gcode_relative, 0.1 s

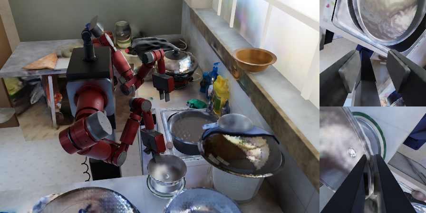R 275 -266 149, 14 -32 -94, -39 85 -35, 4. L 384 193 197, 8 -19 -98, 50 -84 20, 40. Camera 153 -1248 1134, 11 82 -56, 99 -14 0

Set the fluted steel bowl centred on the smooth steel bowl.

T1 G91 G1 X0.2 Y0.1 Z-5.3 A0.0 B0.0 C0.1 S0.0
T2 G91 G1 X0.0 Y0.0 Z0.0 A0.0 B0.0 C0.0 S40.3
